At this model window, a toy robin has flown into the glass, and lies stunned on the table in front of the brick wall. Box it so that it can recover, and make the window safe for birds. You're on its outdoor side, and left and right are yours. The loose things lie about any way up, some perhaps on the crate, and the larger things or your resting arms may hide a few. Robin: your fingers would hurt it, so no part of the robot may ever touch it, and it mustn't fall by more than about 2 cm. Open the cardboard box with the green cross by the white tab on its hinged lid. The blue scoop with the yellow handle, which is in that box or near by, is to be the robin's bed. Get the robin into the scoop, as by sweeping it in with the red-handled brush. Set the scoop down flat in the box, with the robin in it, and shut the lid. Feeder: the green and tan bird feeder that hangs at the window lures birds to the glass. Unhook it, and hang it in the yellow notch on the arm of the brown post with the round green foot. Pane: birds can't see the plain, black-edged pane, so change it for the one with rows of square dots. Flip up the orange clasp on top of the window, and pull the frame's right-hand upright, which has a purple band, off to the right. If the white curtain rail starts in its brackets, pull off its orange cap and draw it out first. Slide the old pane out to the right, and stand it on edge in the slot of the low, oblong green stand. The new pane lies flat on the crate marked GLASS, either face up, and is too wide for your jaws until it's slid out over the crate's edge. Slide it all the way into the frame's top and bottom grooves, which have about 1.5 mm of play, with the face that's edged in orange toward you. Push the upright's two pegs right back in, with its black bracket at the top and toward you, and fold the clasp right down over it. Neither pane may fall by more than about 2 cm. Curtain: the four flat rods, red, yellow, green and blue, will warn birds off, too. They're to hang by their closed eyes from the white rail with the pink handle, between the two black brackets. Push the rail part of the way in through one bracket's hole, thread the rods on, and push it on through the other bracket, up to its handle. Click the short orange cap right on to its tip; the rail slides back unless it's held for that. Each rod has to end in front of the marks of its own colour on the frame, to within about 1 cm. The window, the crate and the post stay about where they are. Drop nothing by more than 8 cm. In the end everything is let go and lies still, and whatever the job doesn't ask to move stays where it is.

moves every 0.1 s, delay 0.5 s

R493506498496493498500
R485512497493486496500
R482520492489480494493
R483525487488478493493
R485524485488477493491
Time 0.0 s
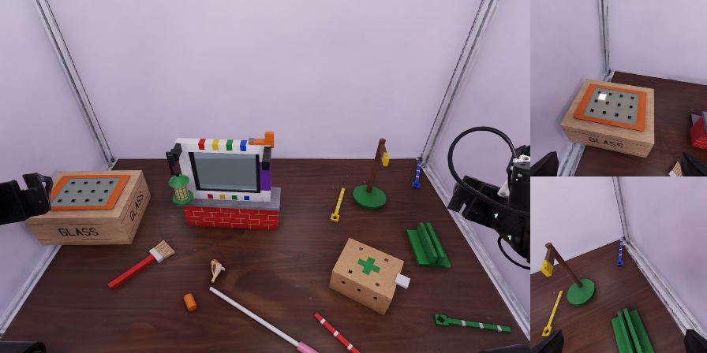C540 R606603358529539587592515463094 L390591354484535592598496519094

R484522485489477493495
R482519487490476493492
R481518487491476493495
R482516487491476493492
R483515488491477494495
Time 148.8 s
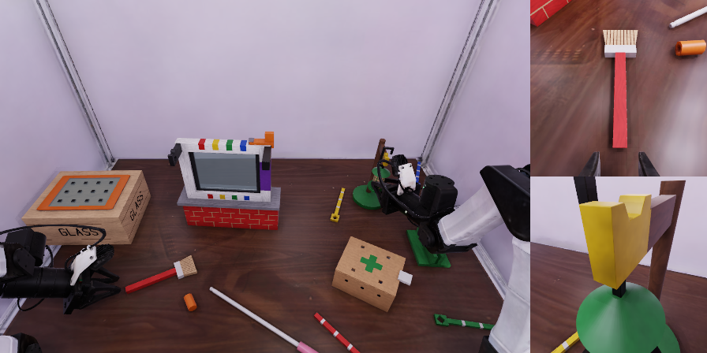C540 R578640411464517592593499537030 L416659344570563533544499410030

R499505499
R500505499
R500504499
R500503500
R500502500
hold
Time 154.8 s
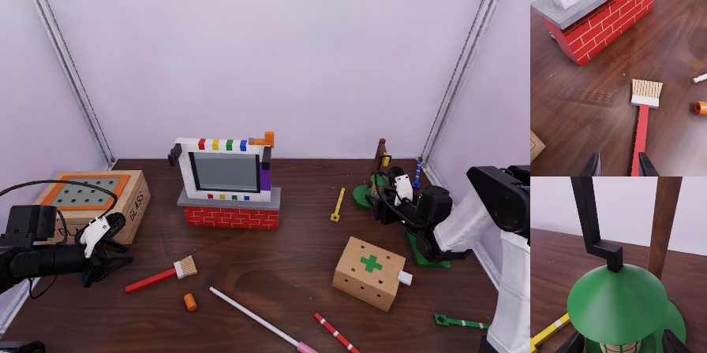C540 R578650410464523590593500537062 L424642354561560552561507421030

L518461530511482494500
L525460529510483494500
R502502489498499500500 L529456530511483493505
R504502479496499500500 L527453531511481492505
R505504469494498500500 L527452530511481491500
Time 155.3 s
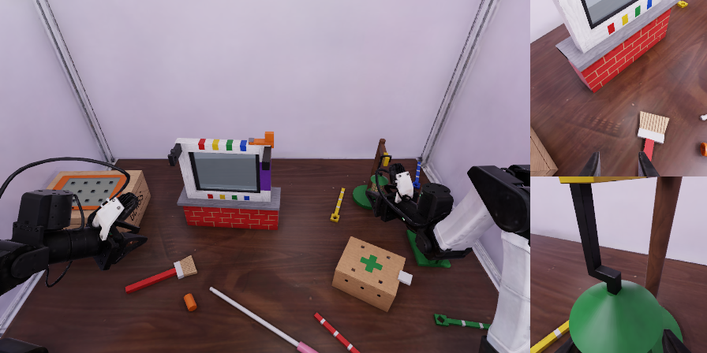C540 R578647411464519591593499537062 L432632360554555563570512430030

R506505466494498500500 L529451529511481491500
R509506469494498500500 L529452528511481490500
R509508473494498500500 L528454527511481490500
R508507476495498500500 L529455526510480491500
R507506479495499500500 L530456526509479492500
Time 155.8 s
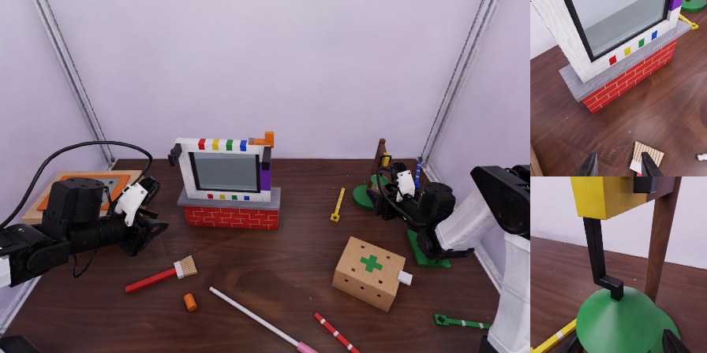C540 R579643408464518592593498537062 L446625364549553569576512436034

R505509482495499500500 L525459523508481493500
R502514486494498499500 L523461522508481493500
R500520488493498499500 L520463521508480493500
R499524489492498500500 L522463521508480493500
R499525489491498500500 L525462520509479492500
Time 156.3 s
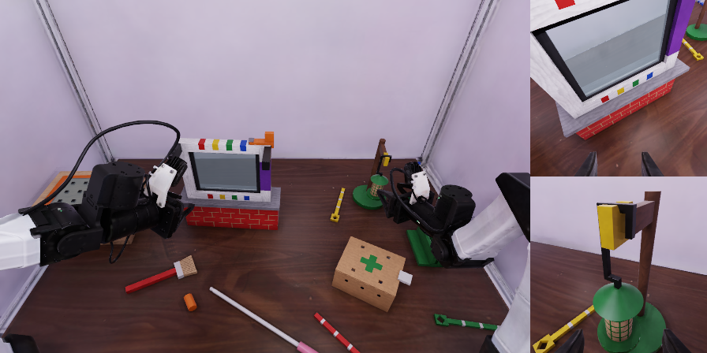C540 R583637401465514593593498535062 L461615370542548577584511447034

R499524490492498500500 L525462519510478492500
R499524490492498500500 L524462518511477492500
R499522491492498500500 L527466515511478493500
R499517494494498499500 L528470512511479493500
R499512497496499499500 L527474509511480494500
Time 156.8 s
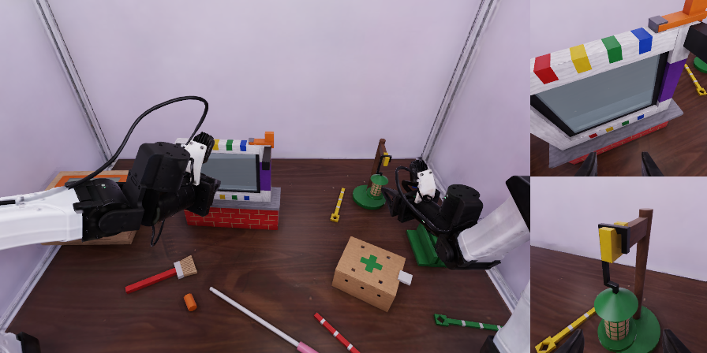C540 R583635400466513593594497535062 L474606376532543585592509461034

R499507499 L515479506509484495500
R500505500 L510480505508486495500
R500504500 L508479506508488495500
R500502500 L512477506508489494500
L513481504507491495500
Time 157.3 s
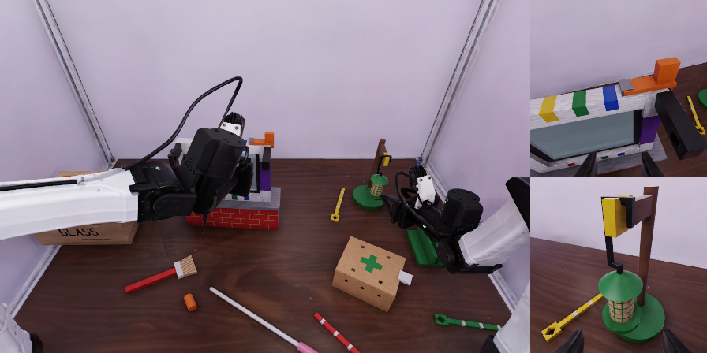C540 R583639398464518592593499537062 L490598380519534592597507477034

L512484501505493495500
L515485500505497493500
L511486500505497494500
L507485502505496494500
L507483503505496494500
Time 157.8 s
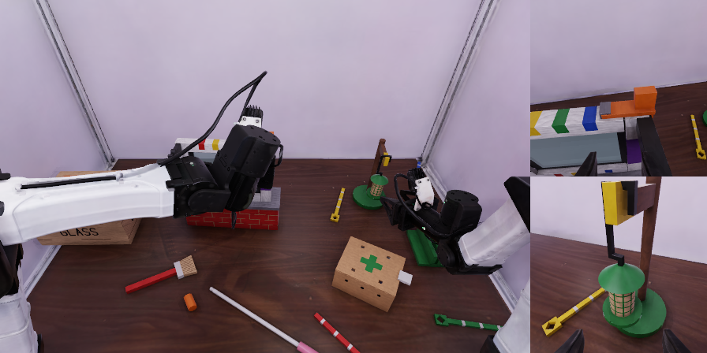C540 R583641398464519591593499537062 L494594383508528595599508489034

L508481503505496494500
L506483502505496494500
L503486500504496495500
L501489499504496496500
L500490499504496496500
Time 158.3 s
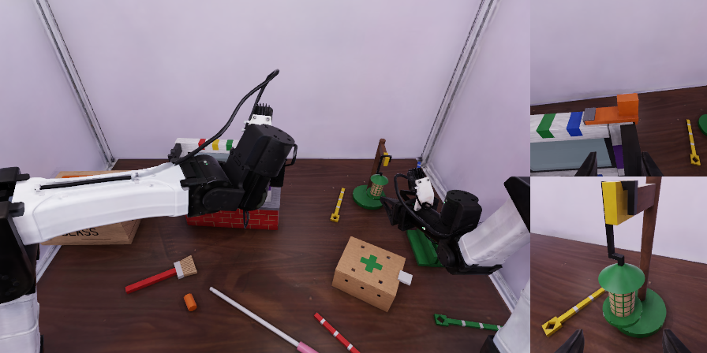C540 R583641398464519591593499537062 L500593383511528596599505488034

L499489500504496496500
L499489500504496496500
L499489500504496496500
L499490500503496496500
L499491500503497496500
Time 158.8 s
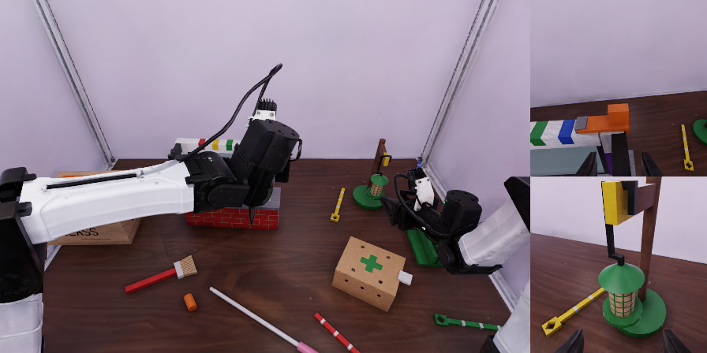C540 R583641398464519591593499537062 L502592383511526596599503487034

L499493501502498497500
L499496501
hold
hold
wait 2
L502500513500502500500
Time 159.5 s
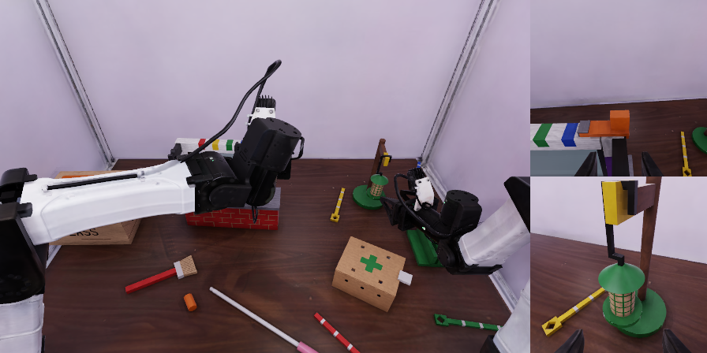C540 R583641398464519591593499537062 L502589383509523597600501491034

L503499526501503499500
L503502532
L501506534500502500500
L500507527
L503505520500503502500
L505505514500503502500
L505505512499503502500
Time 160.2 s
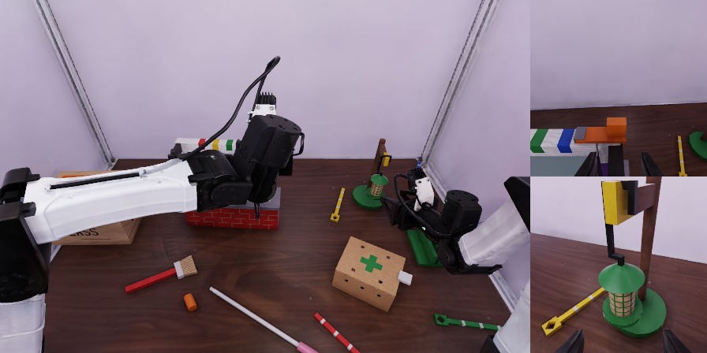C540 R583641398464519591593499537062 L503588386510522597600498490034

L503507511499501502500
L502508511498501503500
L500508509498501503500
L499507507498501503500
L497507505498501503500
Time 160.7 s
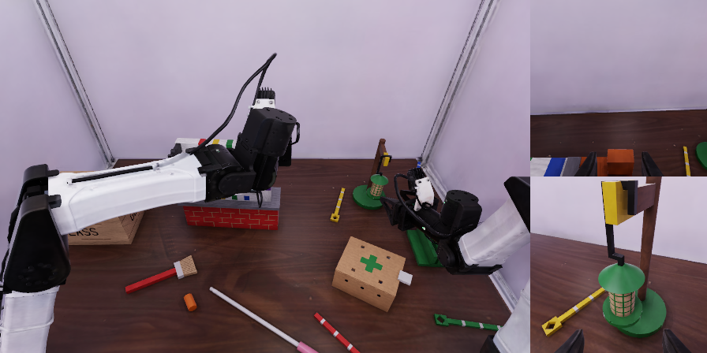C540 R583641398464519591593499537062 L503590394509521597600498491034

L498506504498501503500
L498506504498501503500
L498506504498501503500
L498506504498501503500
L499506503498501503500
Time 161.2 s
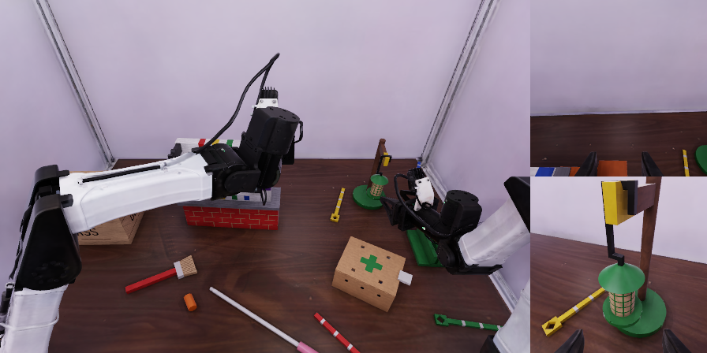C540 R583641398464519591593499537062 L504590396509521597600497491034

L500504501499501502485
L501502499500501502485
L500500499500501501491
hold
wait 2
L502497499500501491500
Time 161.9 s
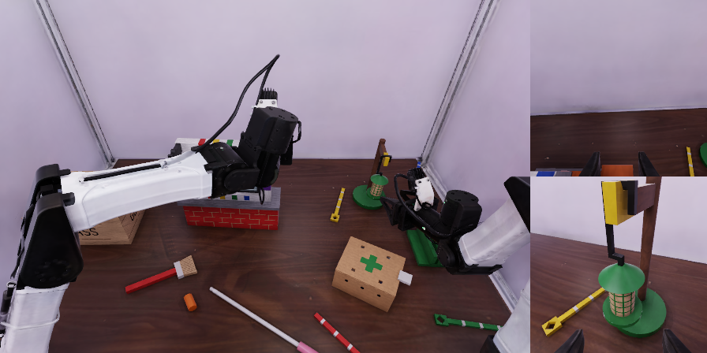C540 R583641398464519591593499537062 L503592397509523597600499491025

L503495499499501483500
L500494498498501476500
L496492496498501473500
L496492496498501471500
L495492496497501472500
L495493496497501473500
L494493496497500474500
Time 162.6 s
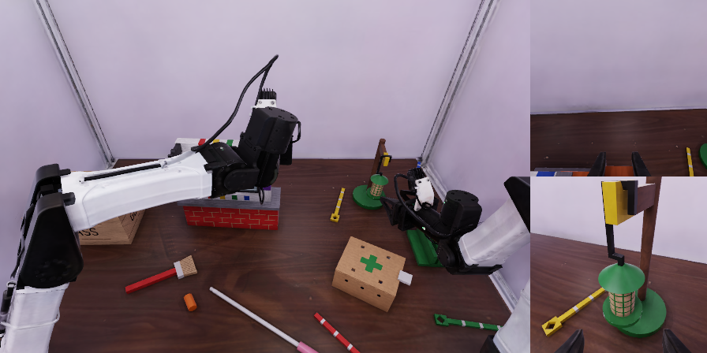C540 R583641398464519591593499537062 L503592397509523597599494492021

L494493496497500474500
L494493496497500475500
L493493496497500475500
L493493496497501475500
L493494496497501475500
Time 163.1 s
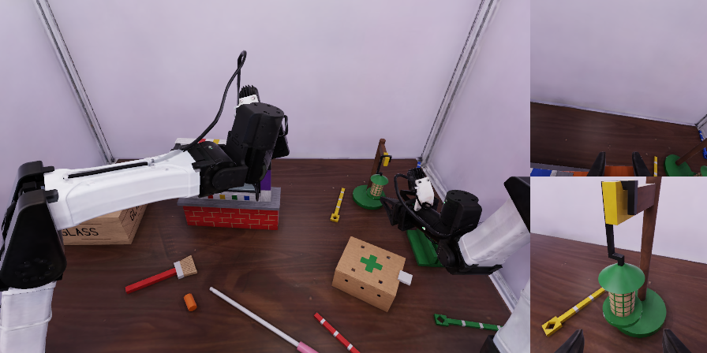C540 R583641398464519591593499537062 L502589397517520596593465491021

L492494496497501475500
L492494496497500475500
L492495496497500475500
L491495496497500475500
L491495496497501475500
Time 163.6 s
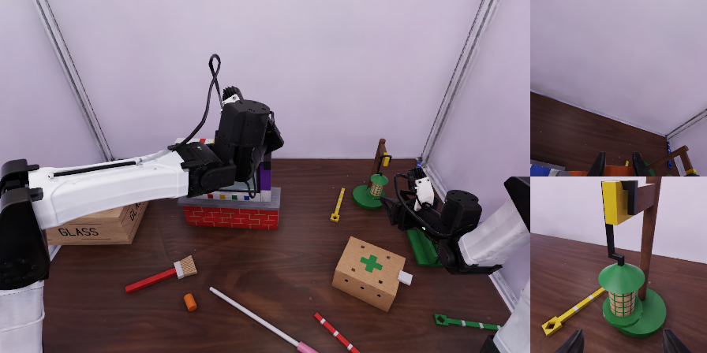C540 R583641398464519591593499537062 L500587398522518596581441492021

L491496496497501476500
L491496496497501476500
L490496496497501476500
L490497496497501476500
L491498497498500479500
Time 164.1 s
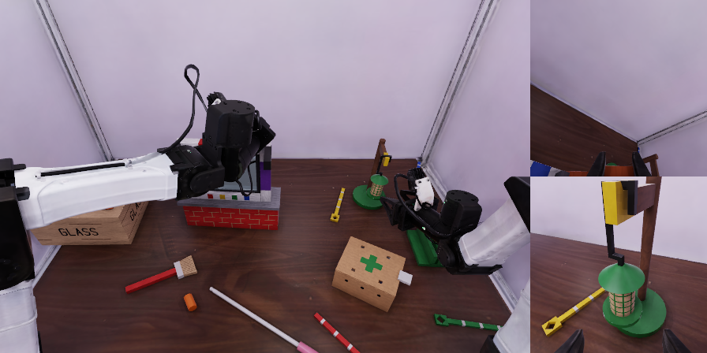C540 R583641398464519591593499537062 L497585398526514596564423494021

L491499498498500482500
L493500499498500487500
L494502500498500492500
L495502499498500495500
L496502499499500496500
